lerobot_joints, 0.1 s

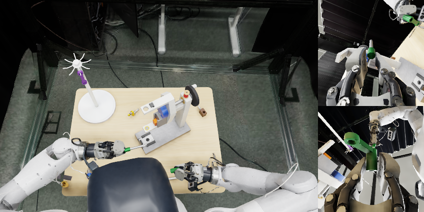R joints 26 -23 -90 -114 142 34 59, 238 -143 201, 13 99 4, -91 11 40, 20. L joints 72 -30 -43 -110 106 3 55, 296 70 301, -3 -99 12, -36 -10 -93, 14. Camera 17 -44 1255, 44 -3 -90, -1 -100 2
{"right_j1.pos": 26.1, "right_j2.pos": -22.7, "right_j3.pos": -89.8, "right_j4.pos": -114.2, "right_j5.pos": 142.2, "right_j6.pos": 33.9, "right_j7.pos": 58.8, "right_grip.pos": 16, "left_j1.pos": 71.9, "left_j2.pos": -29.7, "left_j3.pos": -42.7, "left_j4.pos": -110.0, "left_j5.pos": 106.0, "left_j6.pos": 2.7, "left_j7.pos": 54.7, "left_grip.pos": 11}

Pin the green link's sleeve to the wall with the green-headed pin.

{"right_j1.pos": 17.0, "right_j2.pos": -26.2, "right_j3.pos": -79.3, "right_j4.pos": -117.8, "right_j5.pos": 148.7, "right_j6.pos": 31.5, "right_j7.pos": 61.9, "right_grip.pos": 0, "left_j1.pos": 74.4, "left_j2.pos": -27.5, "left_j3.pos": -41.7, "left_j4.pos": -107.4, "left_j5.pos": 101.1, "left_j6.pos": -0.1, "left_j7.pos": 59.6, "left_grip.pos": 0}
